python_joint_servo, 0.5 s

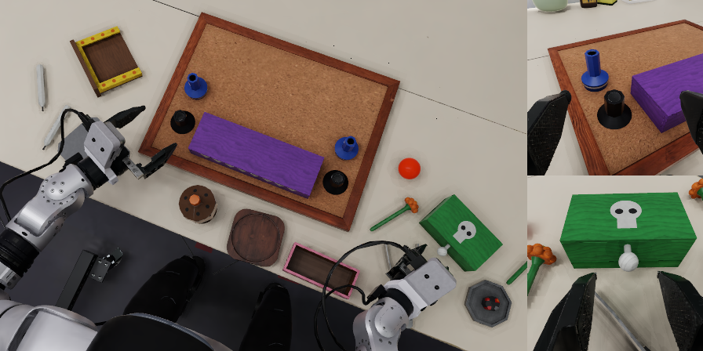R joints 3 -25 -8 -27 44 37 -38, 288 -289 44, 80 -40 -45, -45 -89 -1, 45. L joints 6 58 -7 -9 -52 -3 -15, 313 213 92, 88 -42 -22, -43 -90 2, 80. Camera 147 -46 849, 21 8 -97, 37 -93 0
right.servo_j([0.053, -0.436, -0.136, -0.473, 0.771, 0.643, -0.665])
right.gripper.move(0.045)
left.servo_j([0.101, 1.017, -0.127, -0.155, -0.911, -0.056, -0.269])
left.gripper.move(0.080)

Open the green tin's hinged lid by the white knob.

right.servo_j([-0.018, -0.452, -0.123, -0.336, 0.728, 0.594, -0.609])
left.gripper.move(0.082)
